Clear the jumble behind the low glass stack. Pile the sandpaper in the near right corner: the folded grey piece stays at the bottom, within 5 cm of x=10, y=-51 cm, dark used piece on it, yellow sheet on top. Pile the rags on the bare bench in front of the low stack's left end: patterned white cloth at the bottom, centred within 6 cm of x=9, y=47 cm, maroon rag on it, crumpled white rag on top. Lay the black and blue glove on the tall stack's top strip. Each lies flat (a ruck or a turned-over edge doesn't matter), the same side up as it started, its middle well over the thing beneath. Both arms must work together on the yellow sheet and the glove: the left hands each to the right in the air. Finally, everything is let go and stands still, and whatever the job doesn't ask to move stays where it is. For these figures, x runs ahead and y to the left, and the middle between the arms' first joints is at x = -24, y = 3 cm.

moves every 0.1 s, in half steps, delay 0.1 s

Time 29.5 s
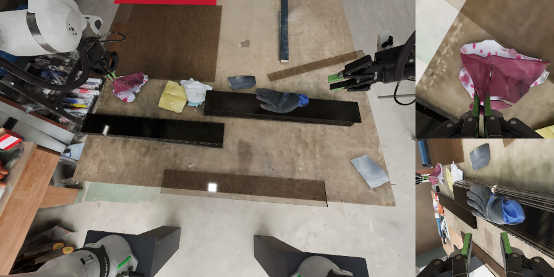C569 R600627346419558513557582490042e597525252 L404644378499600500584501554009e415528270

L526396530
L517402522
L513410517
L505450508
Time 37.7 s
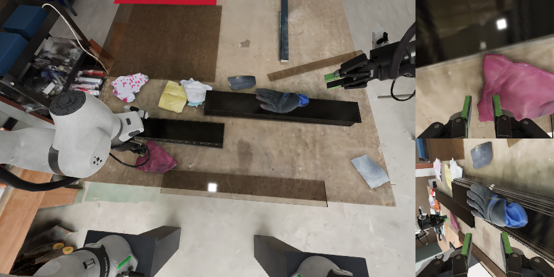C569 R596627349421560508561580499042e595527254 L432661302500600500596500472031e422506233

R457514528511474486500 L479456539500484500500
R451514531512470484500 L475462546498482499500
R449514535513468482500 L472476551498482499500
R451514536515470483500 L474486555498484499500
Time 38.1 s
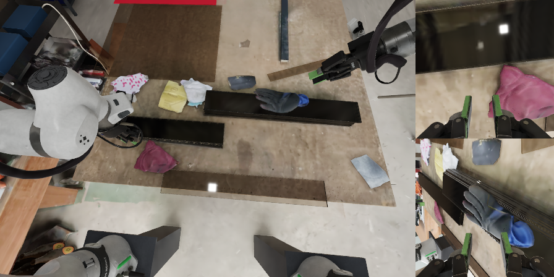C569 R585630355428569498567571520042e591530258 L427653311500600500599500485031e421506231

R453512535515470483500 L473498556500484500500
R453514535515470483500 L471502557500484500500
R451514536513470482500 L472500558499484502505
R451514536512470484500 L471500557497484501505
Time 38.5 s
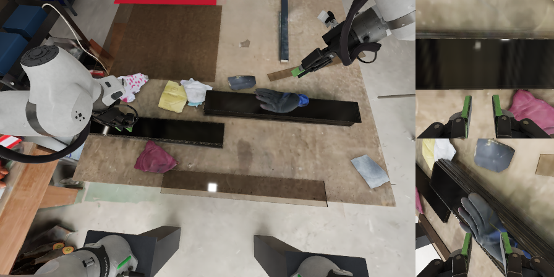C569 R575633362438578490568559543042e586534262 L421653323500600500600500497032e420508238

R453514535512470484500 L469500559498484499505
R452512537515470483500 L469500559500484500500
R452512537515470483500 L472500558500484500500
R451512536515470483500 L475500557500484500500
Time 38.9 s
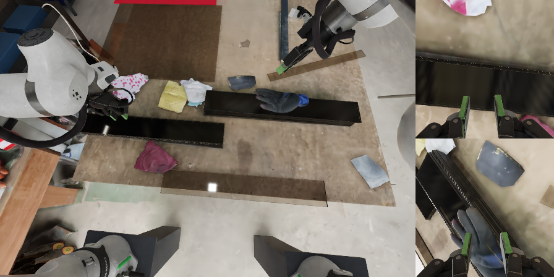C569 R565635368449585486563548561042e580539266 L415653334500600500600500508037e419511246

R455518536514468485500 L472500558498484499500
R456520534512470484500 L472500558498484499500
R459528534513470482500 L473498561498484499500
R462532533515470483500 L474500559500484500500
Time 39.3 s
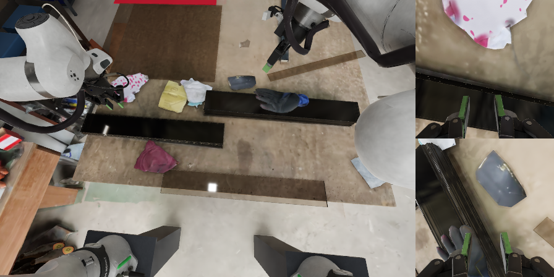C569 R554640376466593484550532581042e573547270 L408653348500600500598500521037e418516255

R464540529514470485500 L472500558500484500505
R467544527514470485500 L472500558500484500505
R469546528515470483500 L473504556498484499500
R467546527515470483500 L474510555498484499500
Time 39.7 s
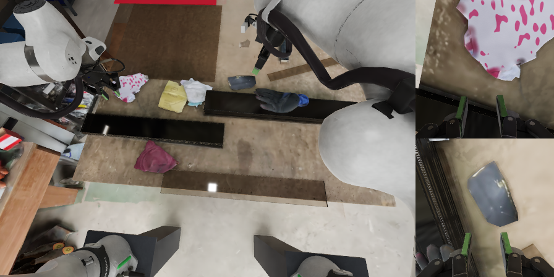C569 R547650381480597488533518593042e567555273 L401653360500600500594500533042e416521263

R468544525514470485500 L477520549498484499500
R474538524513474487500 L483522541500486500500
R481526519510482492500 L490518529500490500500
R486518515507486492500 L494516522500492500500
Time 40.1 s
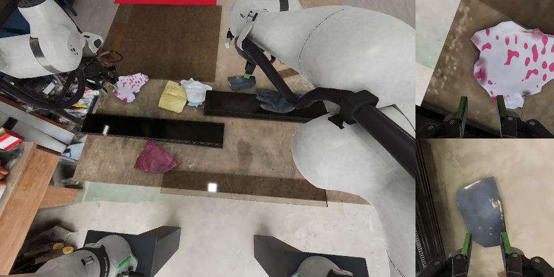C569 R540658386492599494516508598042e562562274 L397658368499600500591501542042e415528270

R492516514506488494500 L494516517500494500500
R490518513506490494500 L495518516498494499500
R489516510506490494500 L496514514
R495506509505494496500 L498506511501496498500
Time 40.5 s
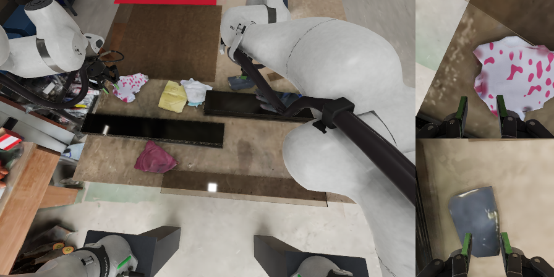C569 R538662388497600497507504600042e560566274 L395661371499600499589501546042e415531273

R496504507504496498500 L500504507
R496506507504494498500 L500506507500496500500
R493510508504492498500 L499510509
R492512509504494498500 L498512511500496500500
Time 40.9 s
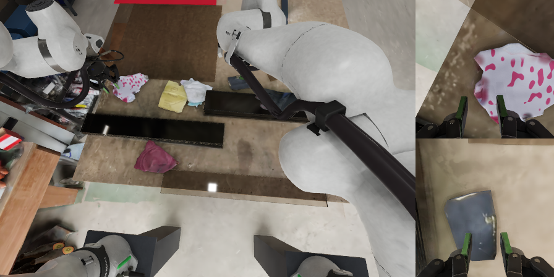C569 R537663388499600499503501600042e559567274 L395663373500600500588501548042e414533275

R498506508502496497500 L499506509
R501502505 L501500505
hold
hold
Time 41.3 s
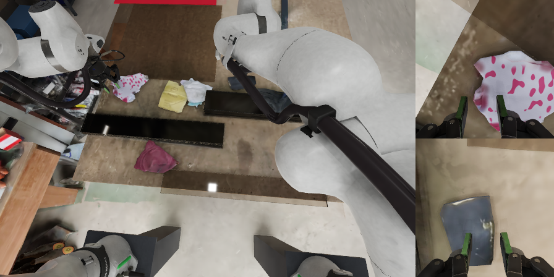C569 R536664389500600500501500600042e558570275 L394664374499600500587501549042e414535276

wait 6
R500506500 L498506499
R499512502 L497512501
R501512503 L496512502
R501512505 L497514505
R501512505502502501500 L495512504500498500500
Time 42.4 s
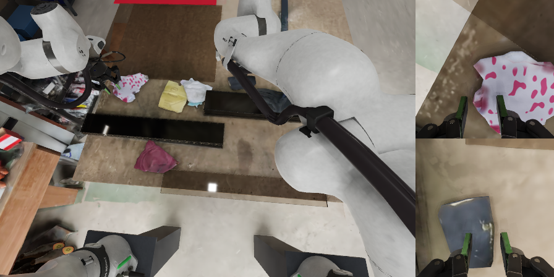C569 R536666390500600500501500600042e559571275 L394666374500600499587501549042e414536277

R500510504 L495512504
R499510502 L498510503
R497508501 L501508503
R499510502 L501510503
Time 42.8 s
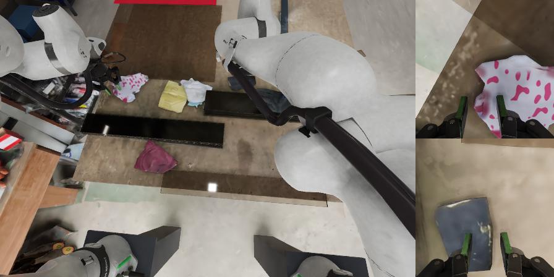C569 R537668390500600500502500600042e559572275 L394667374500600499587501550042e414537278

R499512502 L501512503
R499510502 L501512503
R499510502 L501512503
R499514502 L501510503
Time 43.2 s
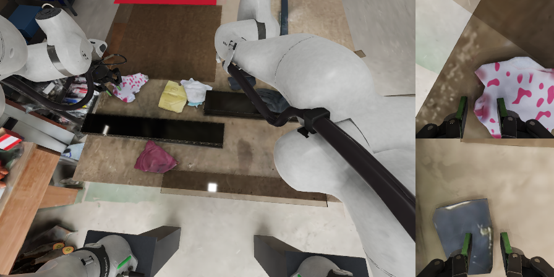C569 R537669390500600500502500600042e559572275 L394669374500600499587501550042e414537278

R500500500 L500500500
hold
hold
hold
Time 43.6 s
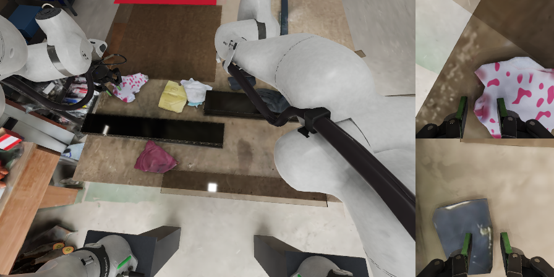C569 R537669390500600500502500600042e559572275 L394669374500600499587501550042e414537278

L500504500
L500508500
L500512500
L500514500
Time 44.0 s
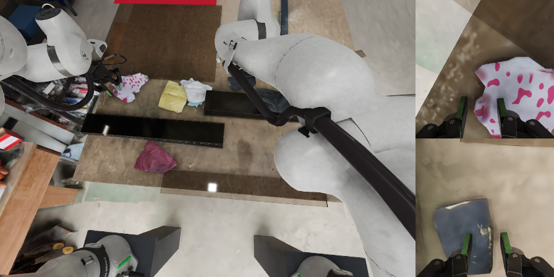C569 R537669390500600500502500600042e559572275 L394669374500600499587500550042e414537278

L500500500
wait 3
R500498500500500500460 L500500500500500500460
R500498500500500500460 L500500500500500500460
R500498500500500500461 L498500499500500500462
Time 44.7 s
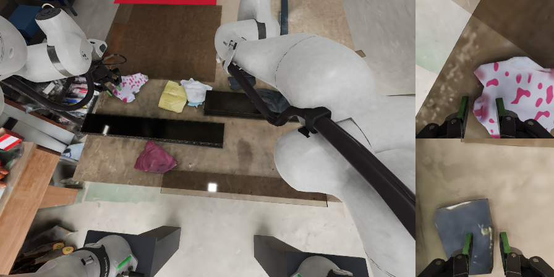C569 R536668390500600500502500600030e559572275 L394669374500600500587500550029e414537278

R502500501500500500471 L499502497500500500472
R502502501500500500480 L501502498500500500482
R501502498500500500489 L503502499500500500492
R501490498500500500492 L504482500500500500492
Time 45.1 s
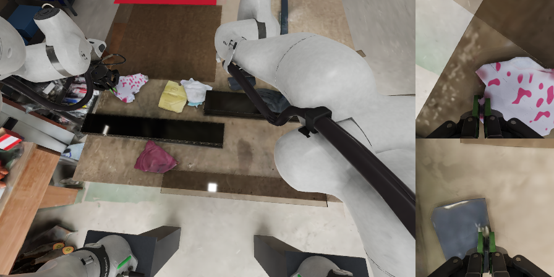C569 R536668390500600501502499600009e559571275 L393669374500600500587500550009e414536277

R502478497500500500492 L506464501500500500492
R501458491500500500492 L516428508
R499444486 L523408509
R498438476 L534398513
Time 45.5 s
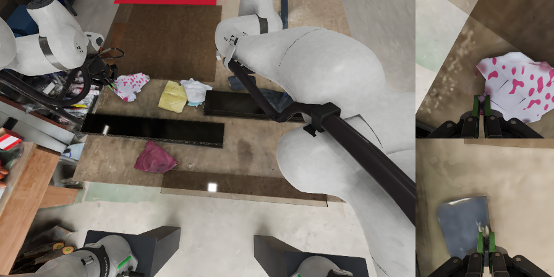C569 R536662389500600501502499600009e558565273 L397657375500600500587500550009e415532274

R500440472 L541398517
R502440473 L540398519
R503440476 L537396515
R501444482 L524404510
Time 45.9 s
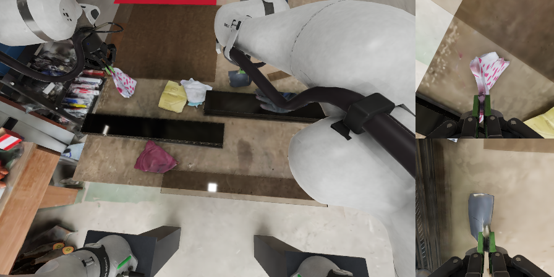C569 R536649383499600501502499600009e558553269 L405636379500600500587500550009e418526268

R501448487 L516410508
R503470495 L504450505
R504488498 L499484502
L497506501
